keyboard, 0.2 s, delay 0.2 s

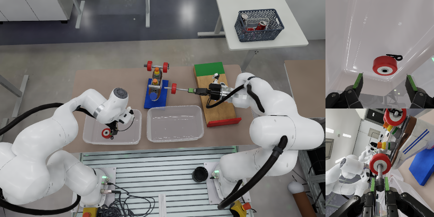R 166 976 580, -99 -1 13, 4 93 37, 17. L -305 1107 399, -34 93 -16, 37 -3 -93, 80. Camera 1179, 1 90 43, 100 -1 0

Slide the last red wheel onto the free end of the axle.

R> x17 L> a4 f4 s3 j2
